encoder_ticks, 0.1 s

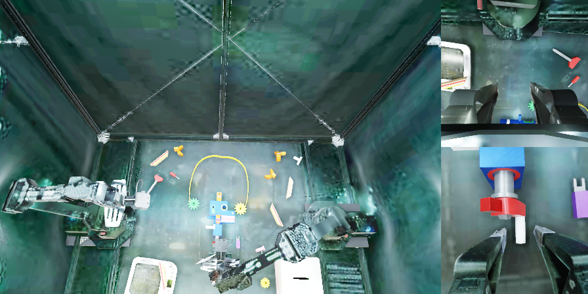R joints 26 43 -18 -31 82 128, -118 -1 18, 57 -1 -82, -3 -100 0, 29. L joints -3 -44 26 1 102 -4, 1 336 276, 1 -8 -100, 100 2 1, 40. Camera -226 20 1231, 44 -2 -90, 1 -100 2
2342,2539,1847,1697,2983,3509,29,2013,1550,2348,2057,3212,1999,40

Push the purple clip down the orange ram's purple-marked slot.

2347,2544,1831,1700,3000,3514,30,2013,1550,2348,2057,3212,1999,41
